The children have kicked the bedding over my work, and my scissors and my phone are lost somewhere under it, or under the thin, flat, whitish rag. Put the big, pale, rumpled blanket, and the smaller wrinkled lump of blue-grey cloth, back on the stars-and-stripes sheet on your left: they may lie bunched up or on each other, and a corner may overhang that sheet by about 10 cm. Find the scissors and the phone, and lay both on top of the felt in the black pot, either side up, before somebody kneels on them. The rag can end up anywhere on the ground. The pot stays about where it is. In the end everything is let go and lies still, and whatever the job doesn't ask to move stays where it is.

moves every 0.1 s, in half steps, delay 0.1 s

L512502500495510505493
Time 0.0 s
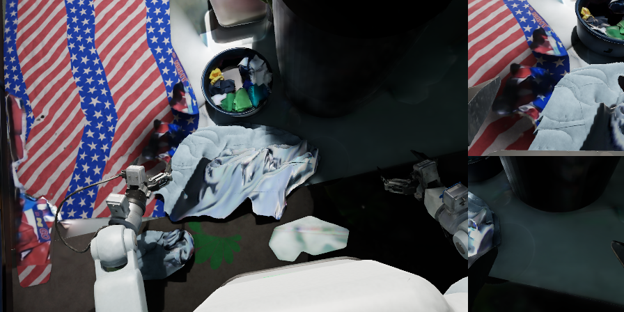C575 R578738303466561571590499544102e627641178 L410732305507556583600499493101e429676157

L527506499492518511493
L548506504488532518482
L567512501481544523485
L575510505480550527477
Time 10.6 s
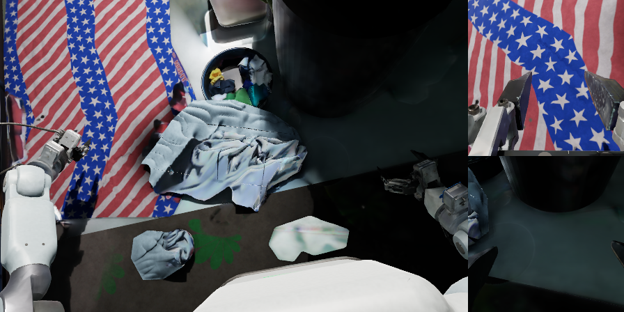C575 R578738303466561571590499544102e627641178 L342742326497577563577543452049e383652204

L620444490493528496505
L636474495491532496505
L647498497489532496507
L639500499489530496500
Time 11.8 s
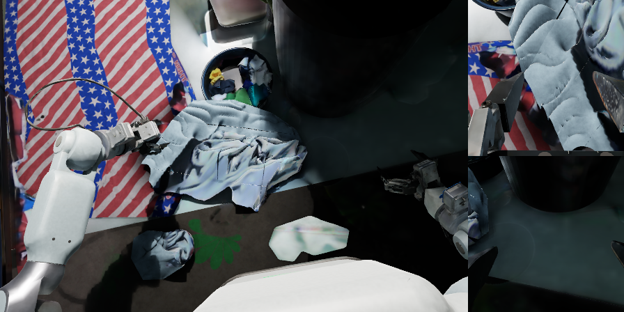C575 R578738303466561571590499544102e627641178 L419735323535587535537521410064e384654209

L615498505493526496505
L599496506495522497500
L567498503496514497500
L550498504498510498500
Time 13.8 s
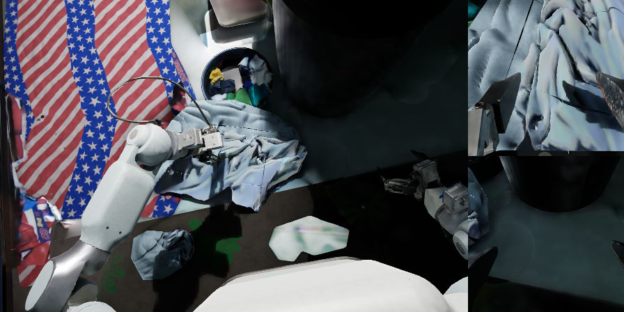C575 R578738303466561571590499544102e627641178 L460746315544588520518513403069e393665217

hold
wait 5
L494524501490496498517
L489550502482494496517
L496584507478490496527
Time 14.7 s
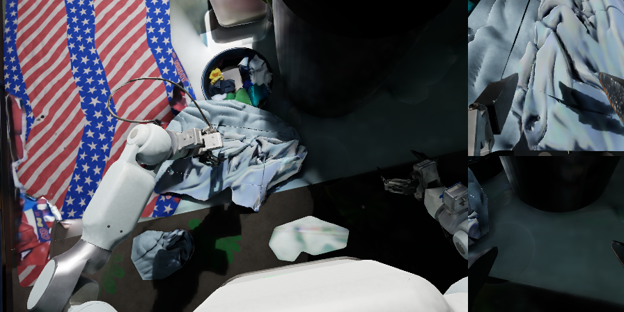C575 R578738303466561571590499544102e627641178 L459749314544588517519509402078e395666219

L506606509478490498519
L521598506484494499512
L523576507494498501500
L522554504
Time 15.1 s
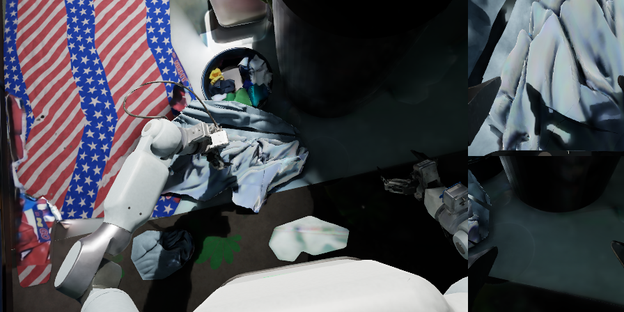C575 R578738303466561571590499544102e627641178 L462766316545589510524498403101e403672226

L518542502
L510524500498500500460
L507512497498500500460
L504508499500500500460
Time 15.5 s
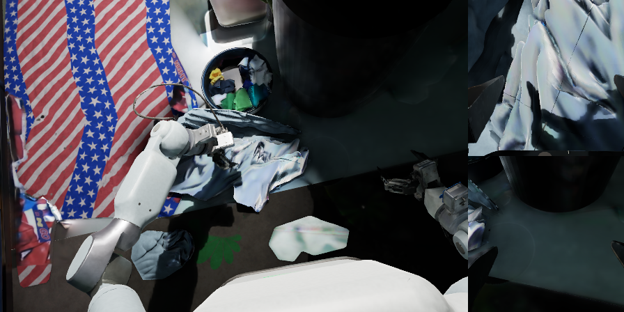C575 R578738303466561571590499544102e627641178 L465771316546589508523497403088e407674228

L497510504504498503460e510508500
L493516503501496504460
L491520502501496504460
L488524498501498506460e511506506
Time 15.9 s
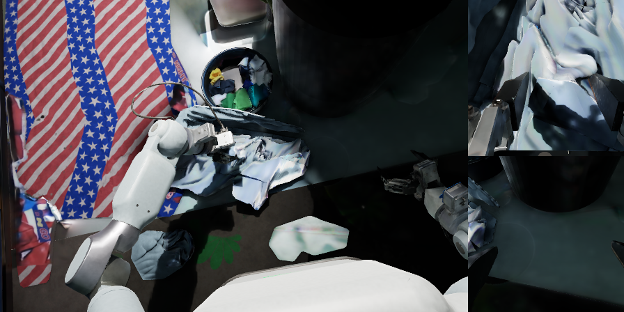C575 R578738303466561571590499544102e627641178 L466768317548587509524497403047e406674228

L488526487497500505461
L486528479496500507464e509506504
L488524479497500505467e509506504
L487524481495500505467e509504506
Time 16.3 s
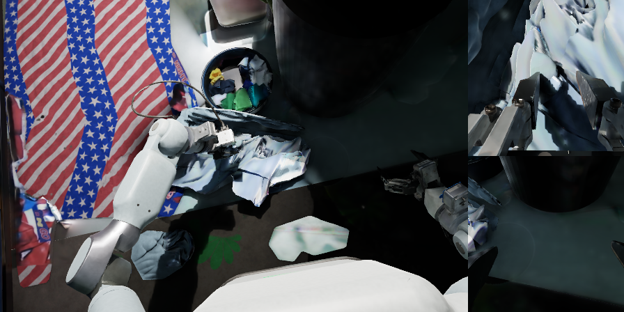C575 R578738303466561571590499544102e627641178 L466768318547588511524499403033e407675228

L487524481495500505468e509502508
L487524481495498505490e507502507
L487524481495498503490e507502507
L487524481495498503490e507502507
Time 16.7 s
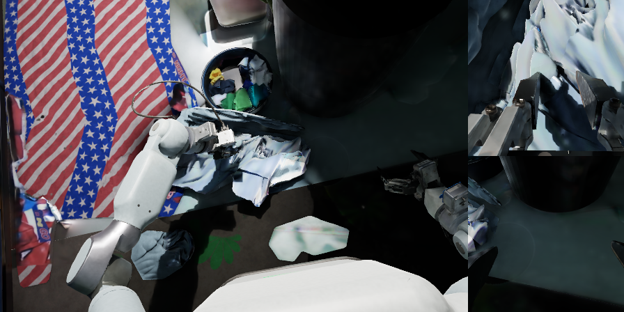C575 R578738303466561571590499544102e627641178 L466768318547588511524500403033e407675227

L487524481495500503490e507502507
L487524481495500505490e509502508
L487524481495498505490e509502508
L487524481495498505490e507502507
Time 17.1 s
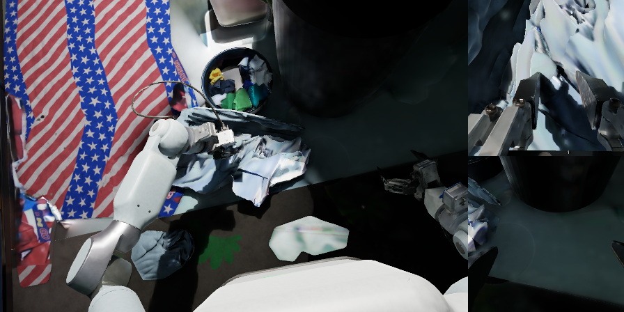C575 R578738303466561571590499544102e627641178 L466768318547588511524500403033e407675227

L487524481495498503490e507502507
L487524481495500503490e507502507
L488524479495500505490e507502507
L488524479495498505490e508502510
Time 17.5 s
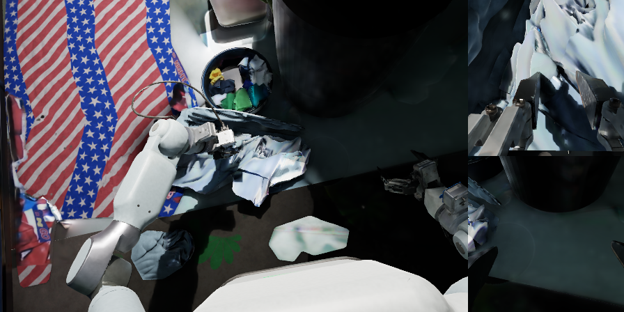C575 R578738303466561571590499544102e627641178 L466768318547588511524500403033e407675227

L487524481495498505490e508502510
L487524481495500503490e508502510
L488524479495500503490e508502510
L488524479493498505490e508502510
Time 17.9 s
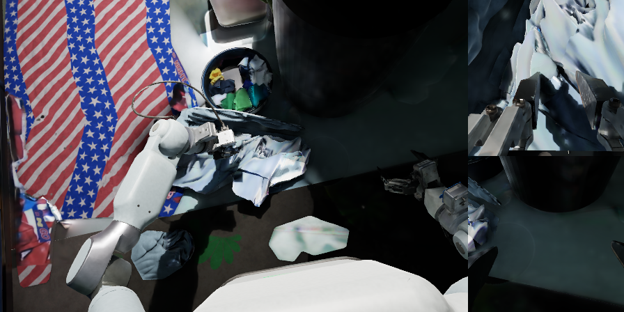C575 R578738303466561571590499544102e627641178 L466768318547588511524500403033e407675227

L488524479493498505490e508502510
L487524481495498503490e508502510
L488524479495500503490e509502508
L488524479495500503490e509502508
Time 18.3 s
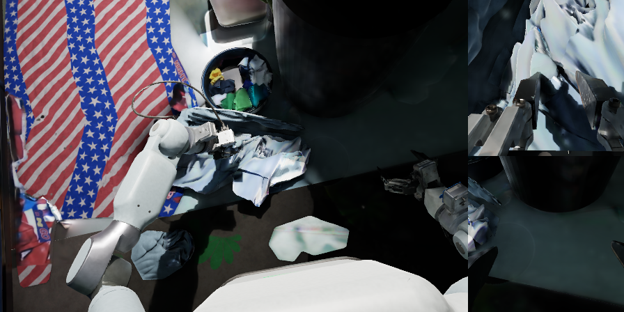C575 R578738303466561571590499544102e627641178 L466768318547588511524500403033e407675227

L488524479493500505490e508502510
L488524479493498505490e508502510
L487524481493498505490e509502508
L488524479495498503490e507502507
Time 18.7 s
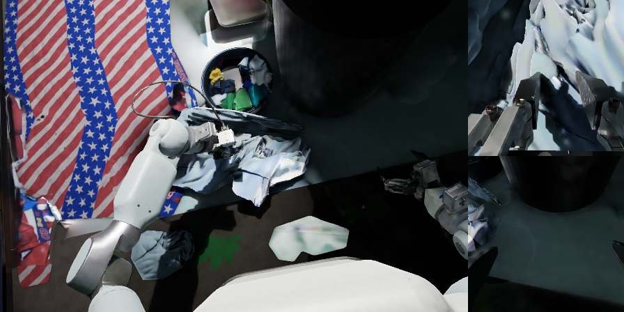C575 R578738303466561571590499544102e627641178 L466768318547588511524500403033e407675227

L488524479495500503490e507502507
L482502478495500503509
L477480475495500505500
L472440466495500503514
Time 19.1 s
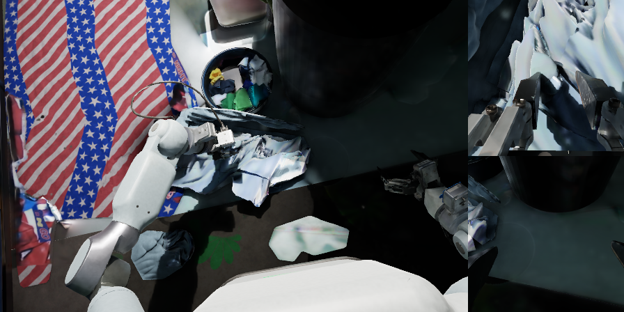C575 R578738303466561571590499544102e627641178 L465767317546588510524499403033e405674226

L478406465500500502513
L476402446519506508509
L479414422536512513500
L480456398547516520500
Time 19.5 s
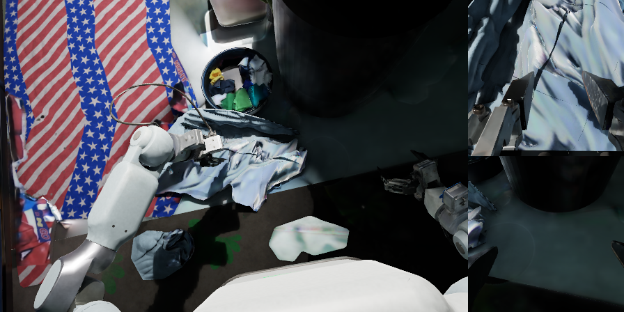C575 R578738303466561571590499544102e627641178 L457751308541590517523508403044e394666214

L488482400553520523500
L491504392551520522500
L489508394551518522500
L488520389550518524500
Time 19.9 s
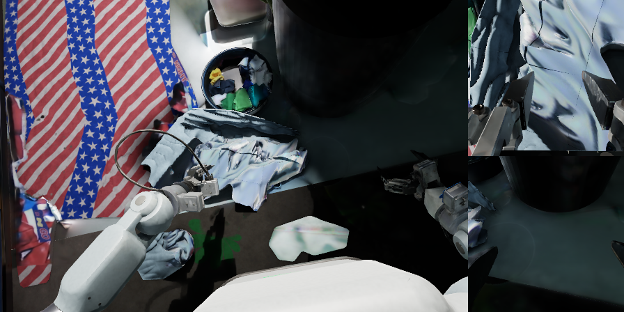C575 R578738303466561571590499544102e627641178 L450747291527581553504554416044e383649186

L490532386546518524500
L495546393537512518500
L490556406531510517500e525514448
L491552433520506512500e527524458
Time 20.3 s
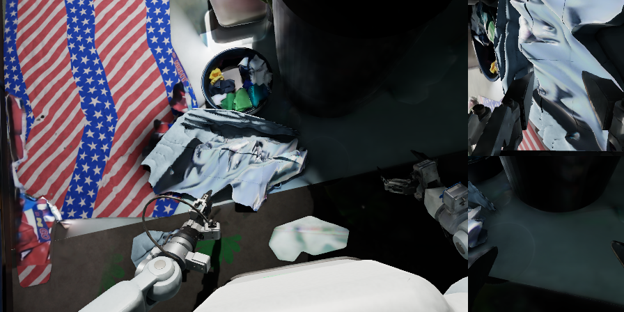C575 R578738303466561571590499544102e627641178 L449751275524564573488576436044e381640176

L489544451511502508500
L494520480505500505500
L496514487
L498504498
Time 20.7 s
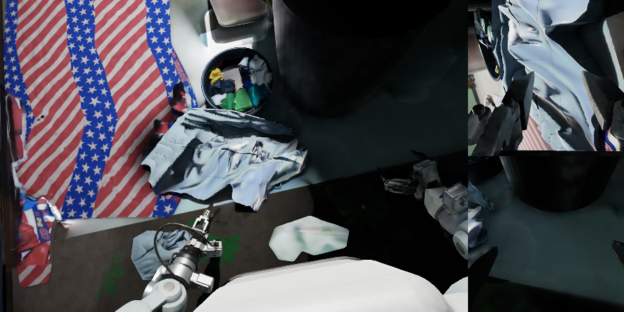C575 R578738303466561571590499544102e627641178 L448757268522560577483580443044e385644171

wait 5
L504514513502494492500
L509526526502488482500
L512540549504480472500
L512548564505474466500
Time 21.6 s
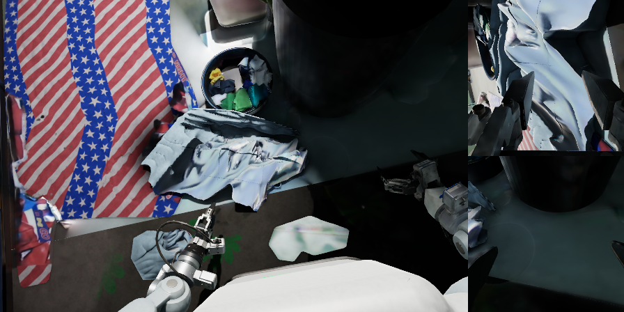C575 R578738303466561571590499544102e627641178 L450762272523556579498582442044e390651170

L510550559502474468505
L504546552501476474505
L502532541502484482500
L502520531502488488500
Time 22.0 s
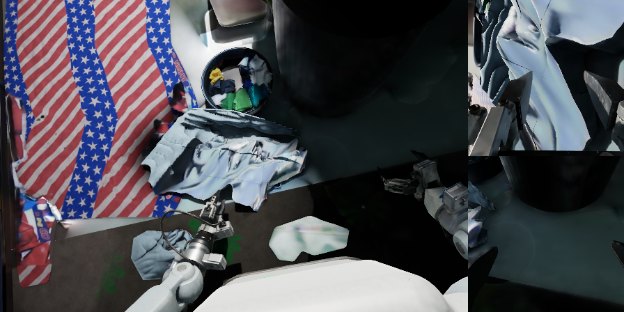C575 R578738303466561571590499544102e627641178 L454770280521552583522580444048e399663169

L494508517503494495500
L496500509
L494498507
L496496507
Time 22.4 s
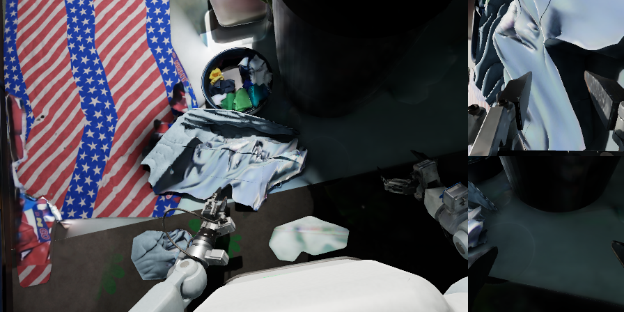C575 R578738303466561571590499544102e627641178 L454772282521550584527580446049e402667170

L496496507
L497496505
L497496505
L499498504
hold
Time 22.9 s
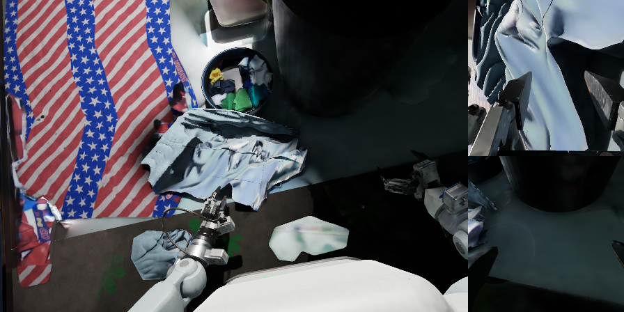C575 R578738303466561571590499544102e627641178 L453772283520550584527580446049e402667170

hold
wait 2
L500478498
L500456498
L503422496
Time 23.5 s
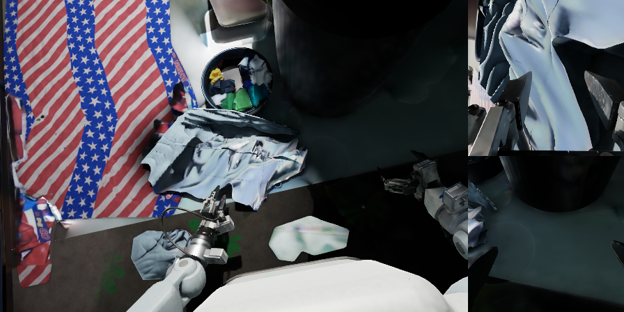C575 R578738303466561571590499544102e627641178 L453769284520549585527580447049e401665170

L505400495496502499500
L496394528486506499508
L488398559480510500508
L474418601475512503515
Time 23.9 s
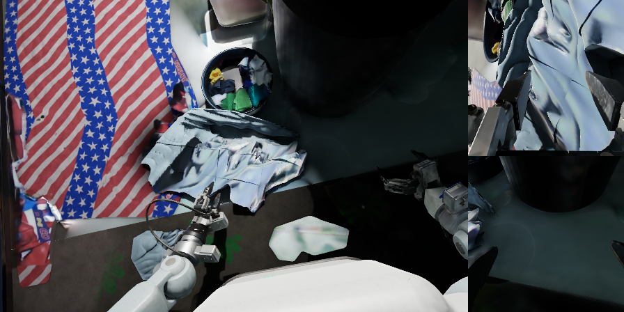C575 R578738303466561571590499544102e627641178 L450753286521557579525575439053e391654171

L468448616469514504511
L460464629468514506516
L453476631468514506511
L453496631470512506517e522560623
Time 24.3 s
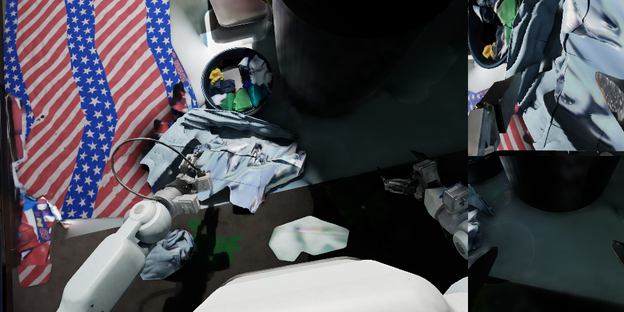C575 R578738303466561571590499544102e627641178 L444745307527575560516558420070e386654188

L449510631470510506512e533558639
L451526621471508504516
L448534618472508507511
L456540595474506505512
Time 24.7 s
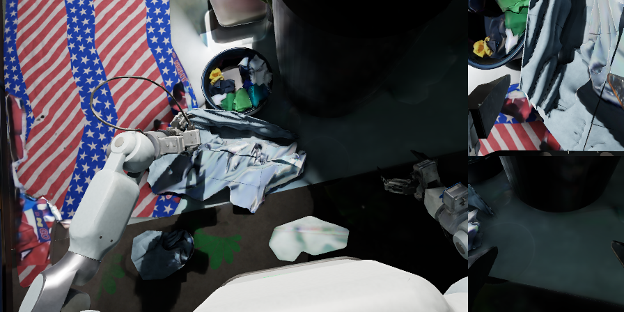C575 R578738303466561571590499544102e627641178 L437747331529587540506540409089e392664215

L464538578479504504508
L468532549485502503507
L478524530489502502500
L486516509493500503500
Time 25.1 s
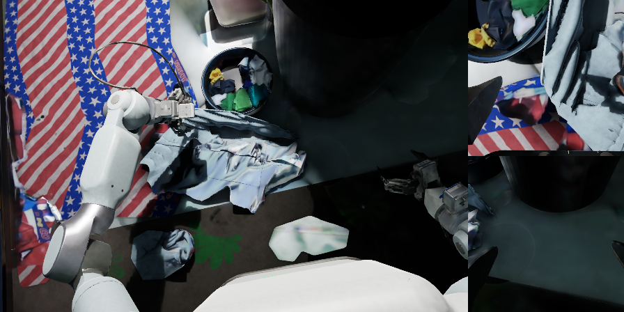C575 R578738303466561571590499544102e627641178 L431753345528592528502529404100e400665236

L494510501
L499506494
L501506494
L501506494
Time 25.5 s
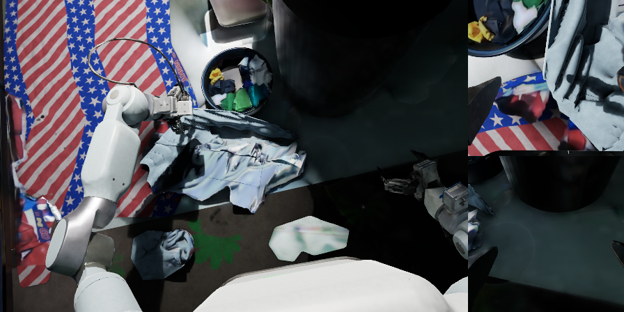C575 R578738303466561571590499544102e627641178 L430754347527592527502527404101e402664240

L501504494
L501504496
L501504496
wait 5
L502524500489502504500
L502550500480502510500
L509578506477500512500
L507598506477498512500
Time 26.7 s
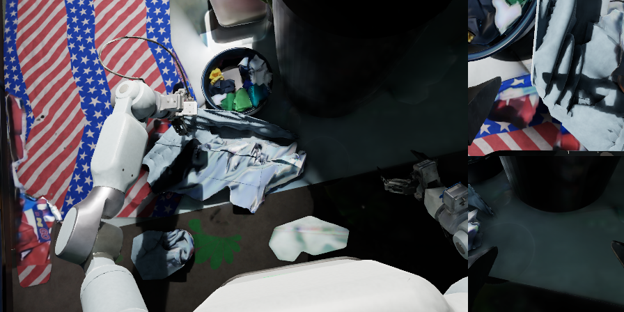C575 R578738303466561571590499544102e627641178 L431761346524596518499518402101e407665246

L504590503484498507500
L500568502495496503500
L489548502
L498538500
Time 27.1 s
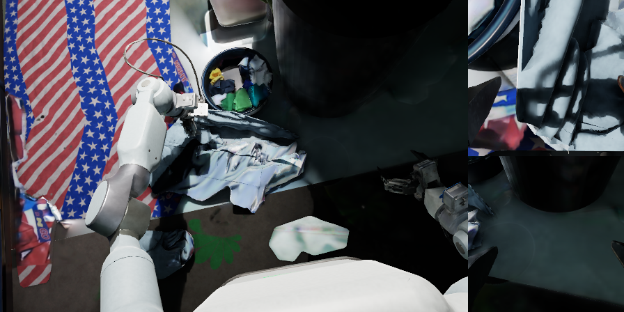C575 R578738303466561571590499544102e627641178 L433778347520597511500511401102e420665258

L499524494498500502484
L500518482498500502484
L497514473496500501469
L498512471496500501477
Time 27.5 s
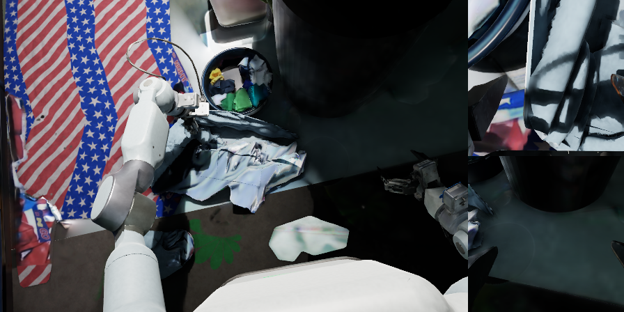C575 R578738303466561571590499544102e627641178 L434778349520597511499512401088e422665259

L496508471496498501467
L497504473498498502477
L497498477498500500468
L498494479498500500478
